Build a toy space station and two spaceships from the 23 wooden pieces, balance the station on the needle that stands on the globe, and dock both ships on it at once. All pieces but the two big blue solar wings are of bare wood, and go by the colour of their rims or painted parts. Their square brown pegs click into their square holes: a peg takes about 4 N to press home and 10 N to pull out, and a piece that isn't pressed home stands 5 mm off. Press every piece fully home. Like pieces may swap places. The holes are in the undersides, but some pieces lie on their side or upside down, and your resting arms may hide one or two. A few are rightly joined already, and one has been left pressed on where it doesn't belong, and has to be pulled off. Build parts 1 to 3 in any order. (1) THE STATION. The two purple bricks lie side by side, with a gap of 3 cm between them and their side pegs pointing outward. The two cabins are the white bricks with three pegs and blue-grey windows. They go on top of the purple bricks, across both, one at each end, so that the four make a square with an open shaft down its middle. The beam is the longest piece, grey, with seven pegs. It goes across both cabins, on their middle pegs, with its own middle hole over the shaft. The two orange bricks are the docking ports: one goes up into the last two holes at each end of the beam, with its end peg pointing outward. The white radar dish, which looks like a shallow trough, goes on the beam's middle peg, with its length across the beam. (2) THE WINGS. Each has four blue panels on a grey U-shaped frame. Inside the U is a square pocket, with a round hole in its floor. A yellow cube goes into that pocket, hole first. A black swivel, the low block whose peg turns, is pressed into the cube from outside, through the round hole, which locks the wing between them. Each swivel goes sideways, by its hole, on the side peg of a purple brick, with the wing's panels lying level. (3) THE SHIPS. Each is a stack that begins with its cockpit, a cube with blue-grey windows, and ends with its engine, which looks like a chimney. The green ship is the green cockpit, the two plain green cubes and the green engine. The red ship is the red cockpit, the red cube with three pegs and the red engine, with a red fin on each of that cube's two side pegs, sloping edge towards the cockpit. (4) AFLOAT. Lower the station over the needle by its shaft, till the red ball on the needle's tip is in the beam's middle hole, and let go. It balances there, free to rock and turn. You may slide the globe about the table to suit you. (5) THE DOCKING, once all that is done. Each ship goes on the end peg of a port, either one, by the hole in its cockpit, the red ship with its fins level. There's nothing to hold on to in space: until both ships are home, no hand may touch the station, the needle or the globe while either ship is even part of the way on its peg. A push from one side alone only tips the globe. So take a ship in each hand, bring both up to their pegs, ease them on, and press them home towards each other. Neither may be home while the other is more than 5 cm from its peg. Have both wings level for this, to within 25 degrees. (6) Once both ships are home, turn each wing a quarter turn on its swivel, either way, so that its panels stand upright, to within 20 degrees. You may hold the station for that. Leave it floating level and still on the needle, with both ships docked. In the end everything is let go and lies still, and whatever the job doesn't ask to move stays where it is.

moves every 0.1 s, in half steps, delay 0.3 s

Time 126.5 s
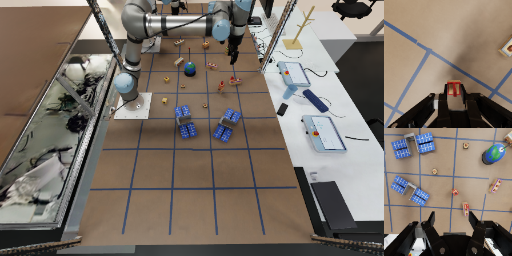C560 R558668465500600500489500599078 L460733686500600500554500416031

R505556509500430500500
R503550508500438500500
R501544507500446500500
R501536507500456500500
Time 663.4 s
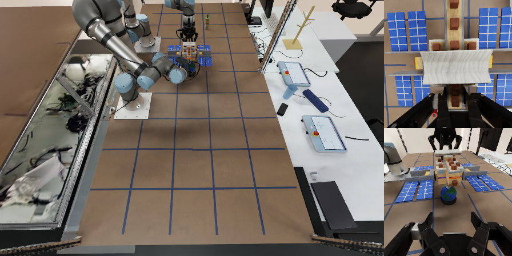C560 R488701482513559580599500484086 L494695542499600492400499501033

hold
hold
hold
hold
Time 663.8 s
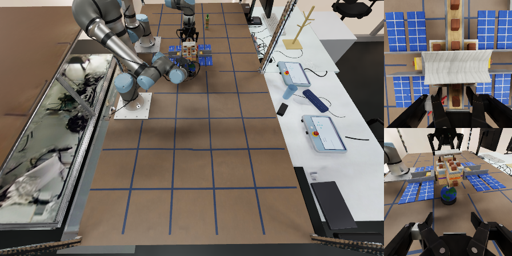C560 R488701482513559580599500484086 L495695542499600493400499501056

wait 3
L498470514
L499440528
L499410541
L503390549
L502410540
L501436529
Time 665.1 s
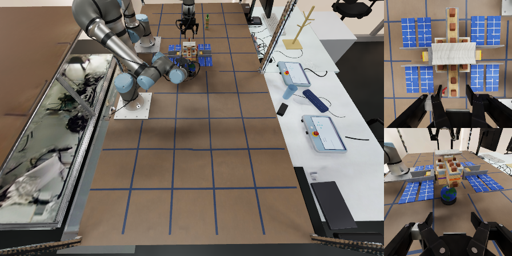C560 R488701482513559580599500484086 L495682548498600493400499500056

L502494501
hold
hold
hold
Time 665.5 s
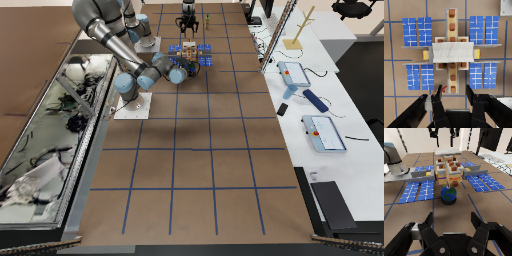C560 R488701482513559580599500484086 L495680549499600493400499500056

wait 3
L500478500
L500452500
L500428500
L498412499
L498428499
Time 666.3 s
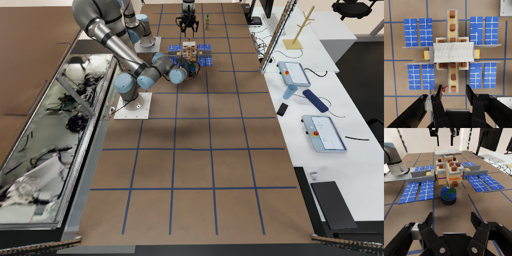C560 R488701482513559580599500484086 L495679549499600492400499501056

L498448499
L498470499
L498484499
L498492499
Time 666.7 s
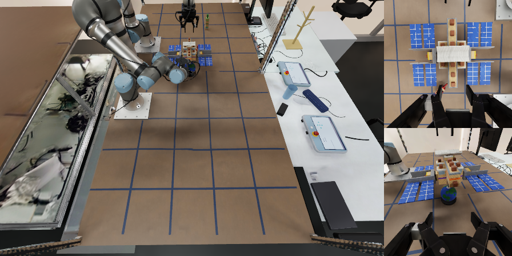C560 R488701482513559580599500484086 L495671549499600492400499501056

L498496499
hold
hold
hold
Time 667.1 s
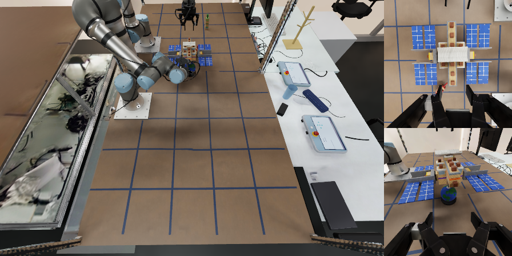C560 R488701482513559580599500484086 L495668549499600492400499501056

L513506510503500499500
L548522540507502494500
L601546590516502487500
L657574651528504480500
L637568636525504483500
L668586691535504480500
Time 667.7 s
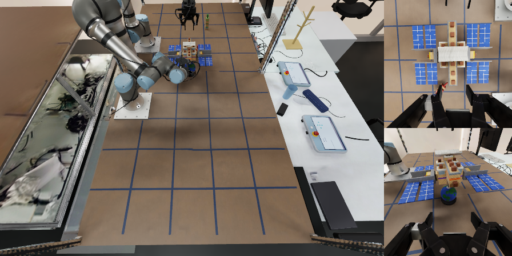C560 R488701482513559580599500484086 L496668550500600493400500501056

L624566650528504486500
L649584713539504484500
L611564671531502489500
L632582743544502489500
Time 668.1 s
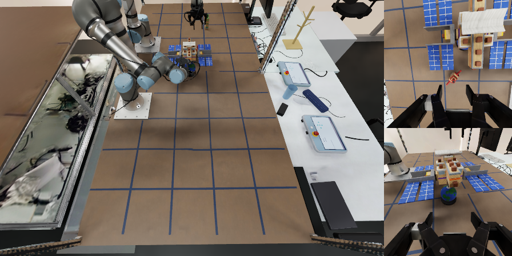C560 R488701482513559580599500484086 L514676567508600504400508503056

L597564693534502491500
L607578765547500492500
L575560707537500496500
L575570775550498500500
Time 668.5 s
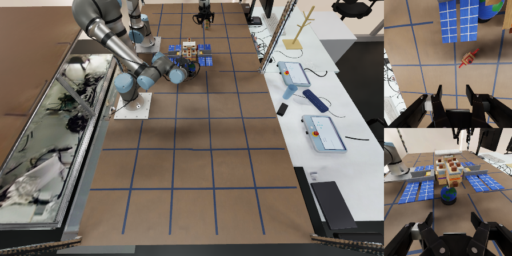C560 R488701482513559580599500484086 L530684590514597519401513505056

L549554713539498502500
L539562772548494506500
L521546708537496505500
L505552753545492511500
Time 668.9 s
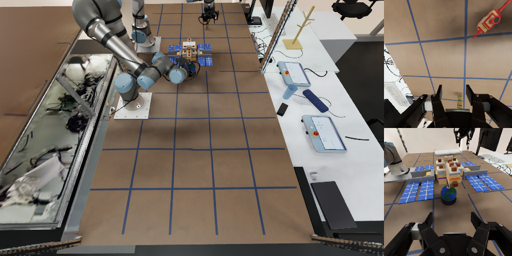C560 R488701482513559580599500484086 L541692618517592535401515508056

L485552775548490514500
L481542723540490513500
L465540725539490517500
L457534695534490517500
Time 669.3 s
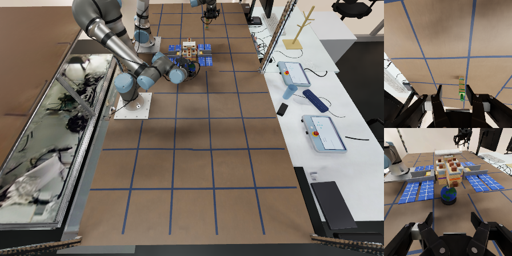C560 R488701482513559580599500484086 L545698647514585552401511508056

L457526660528490516500
L467520612519492511500
L477514568512496507500
L487510536507498505500
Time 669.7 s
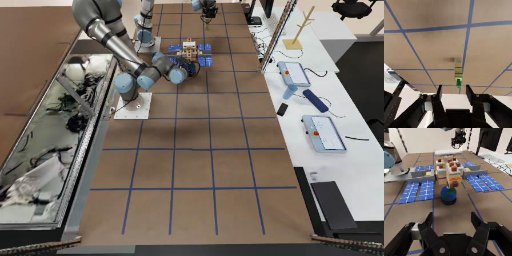C560 R488701482513559580599500484086 L542702674507575565400504505056

L492508518
L494506508
L496506505
L497506503
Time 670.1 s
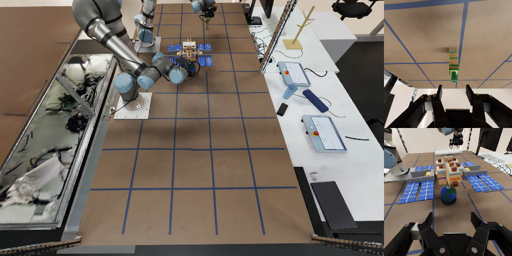C560 R488701482513559580599500484086 L539703685503571570400501503056

L497504501
hold
hold
hold
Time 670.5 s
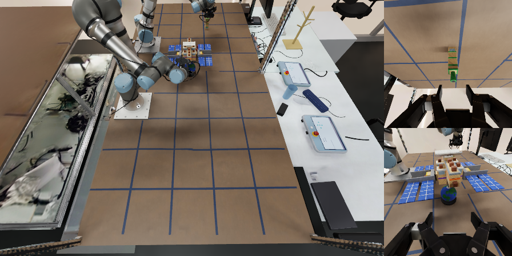C560 R488701482513559580599500484086 L539704686502571571400500503056

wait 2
L503520499
L503558499
L500578500
L500570500
L500550500
L500528500
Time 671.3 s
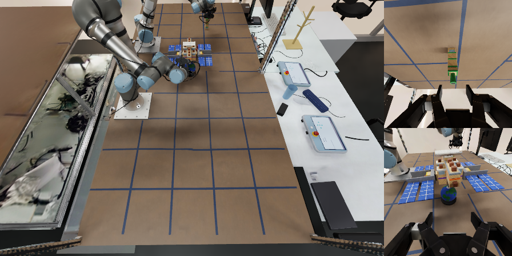C560 R488701482513559580599500484086 L539707686502571571400500503056

L500514500
L500506500
hold
hold
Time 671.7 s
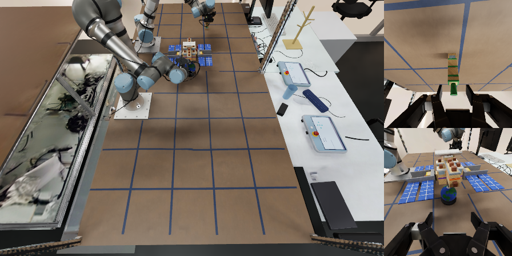C560 R488701482513559580599500484086 L539714686502571571400500503056

L500494500
L500494500
L500494500
L500494500
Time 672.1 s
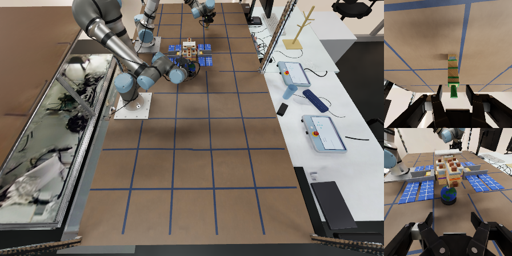C560 R488701482513559580599500484086 L539715686502571571400500503056

L502494501
hold
hold
hold
hold
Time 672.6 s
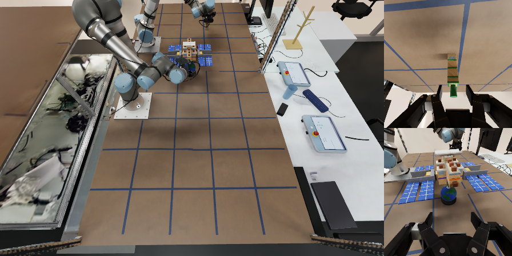C560 R488701482513559580599500484086 L539714686502571571400499503056

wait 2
L499510502
L499518506
L499522508
L498528510
L497530512
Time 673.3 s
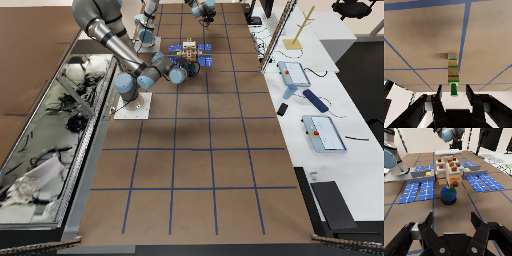C560 R488701482513559580599500484086 L539714686502571571400500503056

L498528510
L500530511
L500530511
L498530510
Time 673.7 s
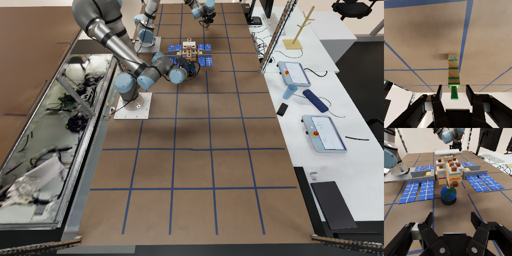C560 R488701482513559580599500484086 L539716687502571571400500503056

L497528512
L498526510
L498524510
L498522510
